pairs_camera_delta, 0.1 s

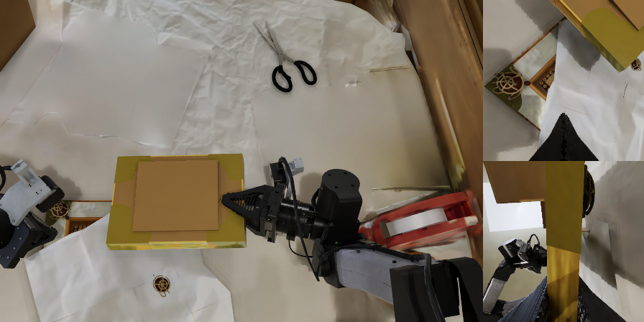R -22 71 809, -96 -21 18, 4 53 84, 17. L -305 118 762, 44 23 87, 70 52 -49, 0. Camera 857, 16 -44 -89

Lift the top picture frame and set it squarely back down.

R: position x=+19 y=-29 z=-13 rotation rx=+3.7 ry=+0.4 rz=+6.3 grip=-17 | L: position x=-1 y=+16 z=-3 rotation rx=+1.5 ry=-0.3 rz=+6.3
